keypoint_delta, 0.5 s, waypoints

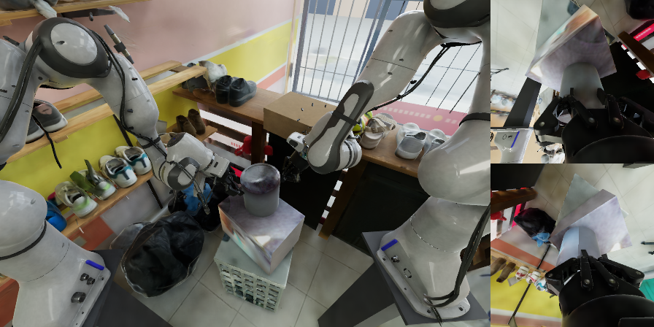R 142 651 589, -42 91 7, 13 13 -98, 0. L -37 673 567, 56 82 10, -15 -2 99, 61. Camera 624, -2 69 73, 100 2 0

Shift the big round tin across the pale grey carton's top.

R501501501498499503500500494 L502499498500499503500499494
